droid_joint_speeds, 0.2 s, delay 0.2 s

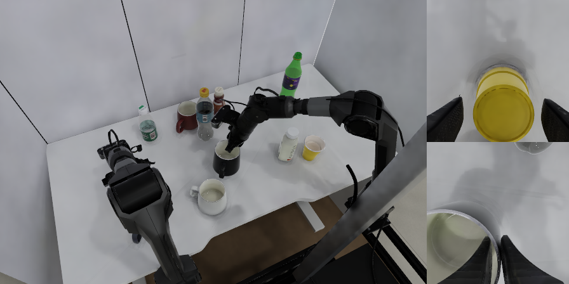R joints 46 115 -86 -4 50 10, 333 4 122, 23 17 -96, 59 -81 0, 8. L joints 6 102 -59 0 35 0, 365 349 79, 25 3 -97, 13 -99 1, 69. Camera -176 293 921, 54 -24 -81, -40 -92 0

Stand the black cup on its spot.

[0.01, -0.27, 0.42, -0.13, -0.13, 0.25, 1.00, 0.00, 0.00, 0.00, 0.00, 0.00, 0.00, 0.30]
